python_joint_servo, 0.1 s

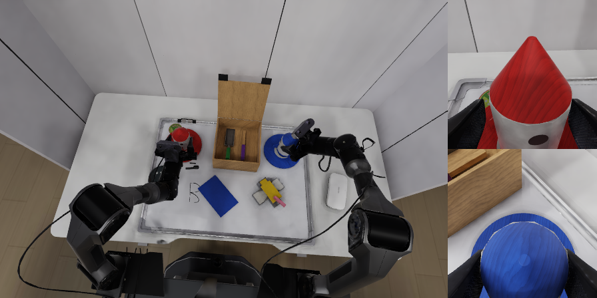R joints -4 111 -75 47 46 -88, 449 -232 105, 39 51 -76, 79 -61 0, 60. L joints -32 114 -42 -39 -53 15, 433 159 84, 95 -1 -32, -1 -100 0, 70. Camera 63 -20 876, 40 2 -92, 9 -100 1
right.servo_j([-0.066, 1.930, -1.312, 0.828, 0.805, -1.533])
right.gripper.move(0.060)
left.servo_j([-0.557, 1.981, -0.730, -0.685, -0.927, 0.254])
left.gripper.move(0.070)

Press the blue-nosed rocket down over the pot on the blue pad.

right.servo_j([-0.054, 1.951, -1.306, 0.856, 0.779, -1.548])
right.gripper.move(0.049)
left.servo_j([-0.560, 1.978, -0.731, -0.691, -0.925, 0.260])
left.gripper.move(0.086)
